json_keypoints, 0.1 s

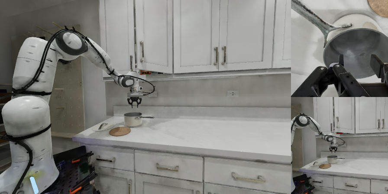R 623 189 205, 17 27 -95, -85 52 -1, 46. Camera 153 -599 350, 61 79 -5, 79 -61 -2
{"arm": {"points": [602.0, 157.2, 319.0, 650.7, 172.2, 205.4, 594.5, 206.8, 205.1]}}

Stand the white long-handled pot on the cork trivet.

{"arm": {"points": [654.3, 161.2, 304.6, 702.0, 177.2, 190.9, 646.0, 211.1, 191.0]}}
